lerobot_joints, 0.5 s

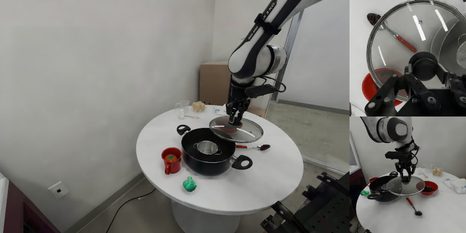R joints -14 21 5 -127 -2 146 -9, 536 -74 170, -4 3 -100, -4 100 3, 45. Camera 137 403 501, 82 -33 -47, -40 -91 -7
{"j1.pos": -13.6, "j2.pos": 21.0, "j3.pos": 4.8, "j4.pos": -127.2, "j5.pos": -1.9, "j6.pos": 146.4, "j7.pos": -9.4, "grip.pos": 54}

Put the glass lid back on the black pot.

{"j1.pos": -6.6, "j2.pos": 16.9, "j3.pos": 5.0, "j4.pos": -130.6, "j5.pos": -4.0, "j6.pos": 147.9, "j7.pos": 2.7, "grip.pos": 6}
